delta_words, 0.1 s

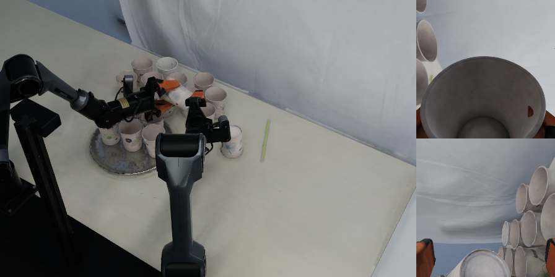R -17 1030 1096, 11 10 99, 12 99 -11, 92. L -101 1024 1154, 86 9 50, 15 -99 -8, 66. Camera 1215, 0 72 69, 100 0 0

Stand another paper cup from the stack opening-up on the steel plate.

R right 14 up 3 near 21 tipnear 3 ccw 1 tipright 8 open 1 L left 29 down 2 near 23 tipaway 6 cw 2 tipleft 7 close 6
